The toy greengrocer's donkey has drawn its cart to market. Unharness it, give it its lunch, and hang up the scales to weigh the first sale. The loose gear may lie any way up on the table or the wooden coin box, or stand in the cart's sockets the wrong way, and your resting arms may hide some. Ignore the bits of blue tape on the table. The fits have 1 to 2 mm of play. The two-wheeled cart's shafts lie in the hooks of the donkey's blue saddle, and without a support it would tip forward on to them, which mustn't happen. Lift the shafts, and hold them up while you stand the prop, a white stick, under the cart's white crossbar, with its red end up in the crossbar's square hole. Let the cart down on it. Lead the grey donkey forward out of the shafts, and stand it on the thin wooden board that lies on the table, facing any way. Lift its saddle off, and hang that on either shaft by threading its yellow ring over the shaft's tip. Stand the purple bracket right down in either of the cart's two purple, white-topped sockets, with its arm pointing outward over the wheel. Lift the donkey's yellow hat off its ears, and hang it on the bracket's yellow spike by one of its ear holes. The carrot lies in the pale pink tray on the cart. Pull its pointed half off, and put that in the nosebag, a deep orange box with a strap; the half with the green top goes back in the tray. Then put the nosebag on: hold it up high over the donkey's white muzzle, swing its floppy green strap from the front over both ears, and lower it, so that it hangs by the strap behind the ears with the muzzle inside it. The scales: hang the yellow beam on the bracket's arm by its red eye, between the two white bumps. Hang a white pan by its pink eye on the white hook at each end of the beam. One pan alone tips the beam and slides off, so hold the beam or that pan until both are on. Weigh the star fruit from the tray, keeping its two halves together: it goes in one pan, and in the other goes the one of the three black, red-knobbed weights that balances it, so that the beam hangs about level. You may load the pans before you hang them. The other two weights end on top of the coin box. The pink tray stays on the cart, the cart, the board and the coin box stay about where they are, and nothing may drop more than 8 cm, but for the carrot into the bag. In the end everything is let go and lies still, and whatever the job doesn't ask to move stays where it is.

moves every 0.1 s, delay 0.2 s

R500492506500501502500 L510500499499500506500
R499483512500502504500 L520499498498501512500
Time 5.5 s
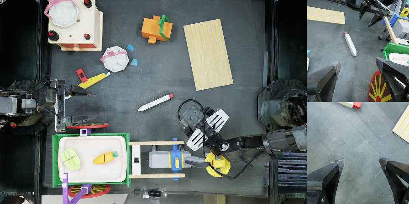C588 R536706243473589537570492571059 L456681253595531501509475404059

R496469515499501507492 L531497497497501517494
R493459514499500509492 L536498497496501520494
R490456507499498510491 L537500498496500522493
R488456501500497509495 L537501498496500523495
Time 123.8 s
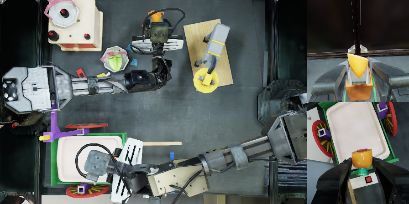C588 R469668211441581497524521595030 L503683325499526597600501501029

R472518490510490508490 L500498502
R473518491509491508490 L500497501
R473518491509491508490
R474518491509491508490
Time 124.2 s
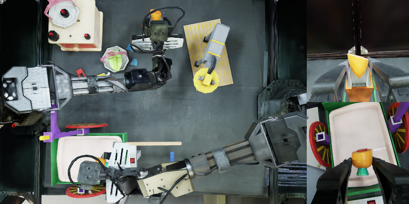C588 R460677208435576499511511599030 L502682326498526597600500502029

R480519493507493506490
R486519494504495504490
R491518497502497503490
R494516499501499503490
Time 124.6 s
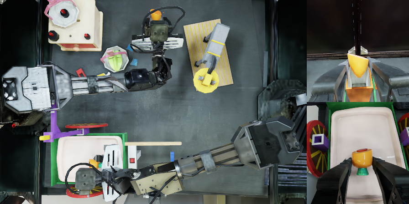C588 R453686206431572499501502600030 L502682326498526597600500502029

R497512500
R499507501
R500503501
hold
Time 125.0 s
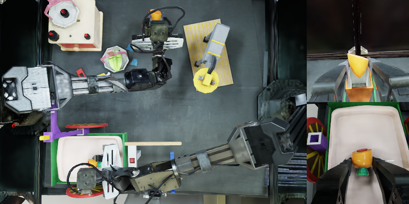C588 R451691205428570499499501600030 L502682326498526597600500502029

hold
hold
R499499500500500500515
R500500500500500500515
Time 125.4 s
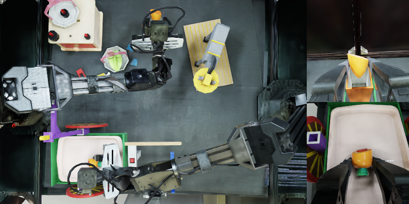C588 R452691205428570499499501600030 L502682326498526597600500502029

R500500500500500500510
hold
hold
hold
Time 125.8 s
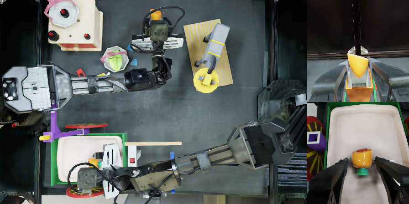C588 R452691205429570499499501600044 L502682326498526597600500502029

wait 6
R505494500 L500506499
R510489500 L500512498
R517482501 L500518497
R520472500 L500523496
R519470499 L500521496
R517473500 L500516497
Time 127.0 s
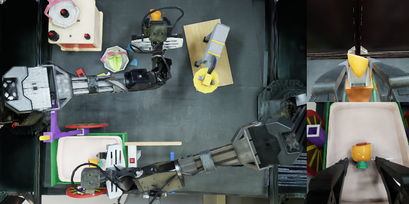C588 R455691206430571500500500600044 L502683326498525597600498502029

R511481501 L500512497
R506487502 L501512497
R503491502 L501509497499500501518
R502492501 L501505497499500500518
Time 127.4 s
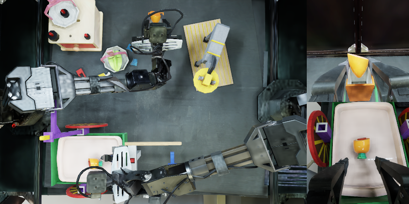C588 R460685205429570499499500600044 L502686326498526597600500502029

R501491501 L501502498500500500512
R501492501 L501501498
R501496501
hold
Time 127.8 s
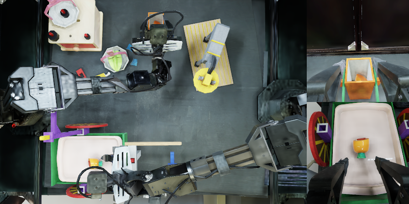C588 R460683205429570499499500600044 L502688326498526597600500502045

hold
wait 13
L500497489
L501494479
L499491468499500501500
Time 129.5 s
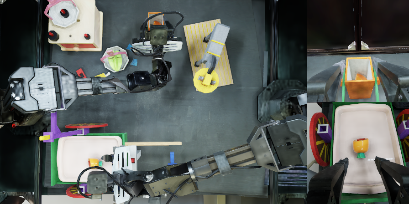C588 R460683205429570499499500600044 L502688325498525597600500502045

L496486465498501503500
L484479477495501509500
L474477491493500515500
L466478502491499519500
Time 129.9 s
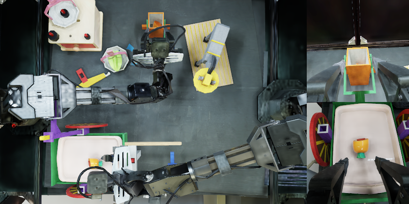C588 R460683205429570499499500600044 L502685313498527596600506500045

L463480506491500520500
L462483506490501520500
L462484505489501520500
L463486504488502520500
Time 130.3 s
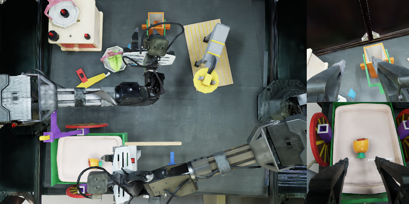C588 R460683205429570499499500600044 L492679313493535593596528497045

L464488503488503520500
L465489502488504519500
L465491501487504519500
L466491501486506519500
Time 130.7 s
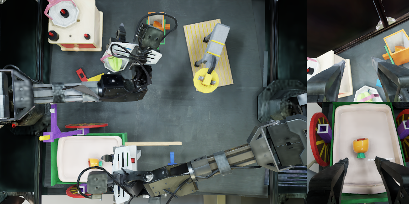C588 R460683205429570499499500600044 L480674313486546587583554485045

L466492500485507519500
L466493499485507518500
L467494498485508517500
L468495497485509517500
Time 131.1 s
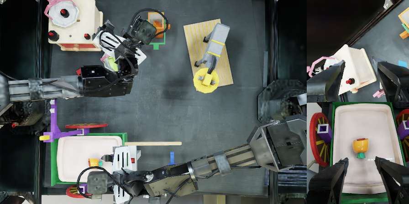C588 R460683205429570499499500600044 L469670312481557580565568467045

L470496497485510516500
R500496509500503500500 L471498497484510515500
R500495518500507499500 L472498496484511514500
R500490531501512499500 L472499495484512513500
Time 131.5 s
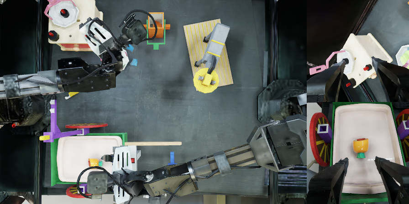C588 R461683206429570500500501600044 L459667310479567571544572446045

R499488540501515500500 L472499495484512513500
R498486543501516501500 L473501495484513513500
R498486542501516501500 L473501494484514512500
R498489540501516501500 L473502493483515511500
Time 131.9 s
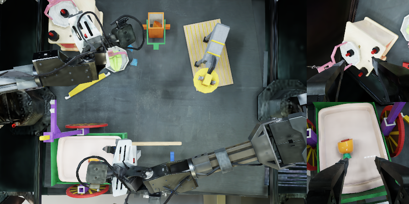C588 R461681215430571509513500599044 L451666308478575563523566429045

R498488538501516501500 L473502492483516510500
R499488538502516502500 L474504492483516509500
R499490539502516502500 L475505491484516508500
R499492539502517502500 L476505491484516508500
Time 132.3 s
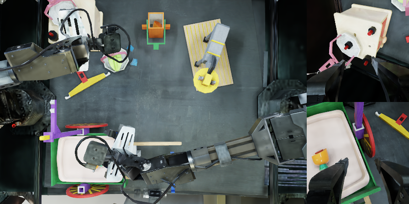C588 R462678229434571525535498594044 L441664305479584550494550414045

R499493540502518502500 L477505490484517507500
R500496541503518503495 L477506490485517505500
R501502542504518502495 L477507489485517504500
R501505541504518502500 L477508488485517504500
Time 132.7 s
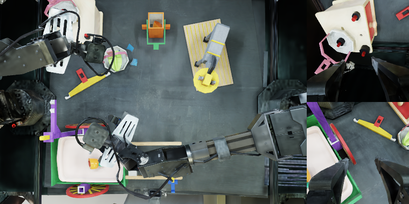C588 R462674242439568540553499585042 L433664302482590539470532410045

R501506542504519502500 L477509488485518503500
R501507541504519502500 L477510487485518502500
R502507540505518502500 L477510486485518501500
R502509540505518502500 L477512485485518500500
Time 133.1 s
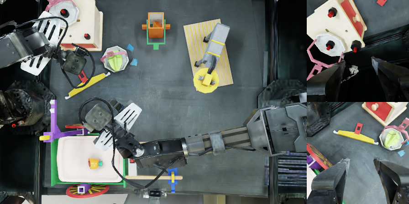C588 R463674255447565555571498571039 L424664298487595528447517417045

R503510539505518502500 L477513484485518499500
R503509540505518503500 L477516483485518498500
R504510540506518503500 L477517482485518497500
R505512542506519504500 L480518483487515497500
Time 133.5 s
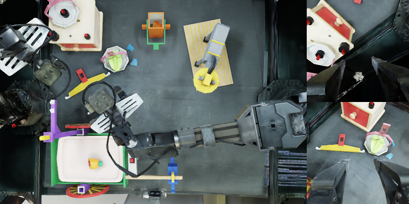C588 R465675266456561566583499556039 L417666294493598517430507429045

R506513543507519504500 L483519484487512497500
R505513538506516503500 L491515489491507498500
R505512532506514502500 L497511493494502500500
R502509519504508501500 L502508496495500500500
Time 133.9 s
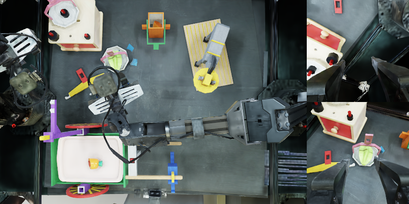C588 R467678280470553579594501535039 L409670289499600505417502445045

R501507510503504500500 L503508497496500500500
R499504505 L503507497496500500500
R499505504 L503507498496500501500
R499505504 L502506498497500501500
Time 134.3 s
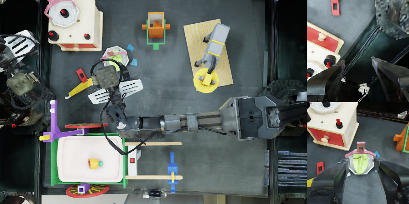C588 R468679284474551582596502529039 L409671288499600504417502445045

R499505503 L501504499
R500503503
R500502503
R500501502
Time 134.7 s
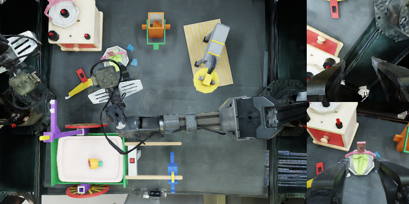C588 R467680285475550583596501528039 L409672288499600502417500445045

hold
hold
hold
hold
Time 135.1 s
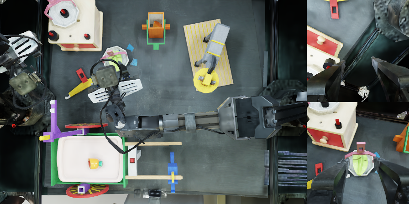C588 R467681285475550583596501528039 L409672288499600501417500445045

R498504508
R496508515
R493515525
R492518531
R493515527
R494513523
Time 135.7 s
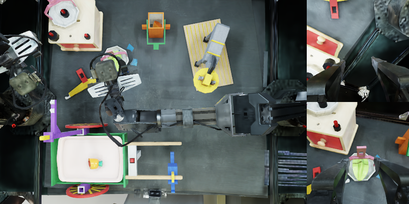C588 R466684291475550583596501528039 L409672288498600501417500445045

R495507511
R497503502
R498500498
R498499497
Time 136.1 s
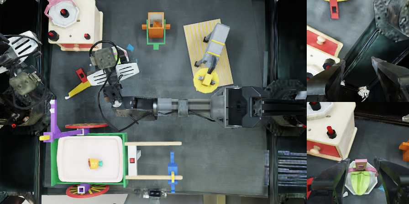C588 R464688298476550583596501527039 L409672288498600501417500445045

R498499497500499500493
R499499497500499499493
R499500497
R499501498
hold
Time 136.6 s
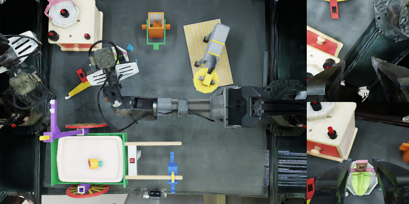C588 R464688298476550583596501527033 L409672288498600501417500445045

hold
R500501499500500500493
R500501499500500500493
R500501499
